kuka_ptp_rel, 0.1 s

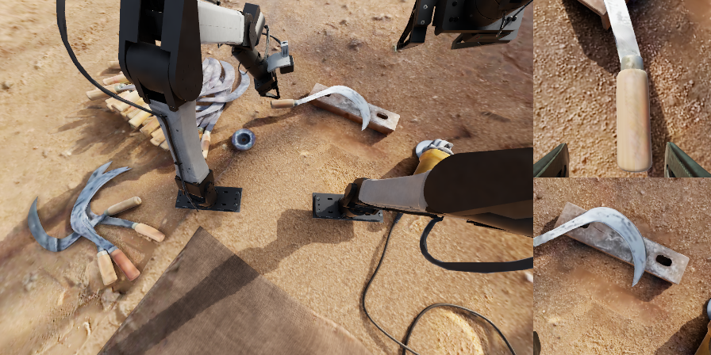R joints -13 78 99 -84 -5 -12, 277 -268 356, 46 -1 -89, 1 -100 1, 98. L joints -16 116 83 -41 28 60, 397 26 108, 10 -52 -85, -98 -19 0, 60. Camera -82 6 601, 28 6 -96, 7 -100 -4

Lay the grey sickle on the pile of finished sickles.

L: PTP_REL {A1 0.02, A2 -0.02, A3 0.00, A4 -0.04, A5 0.05, A6 0.01}
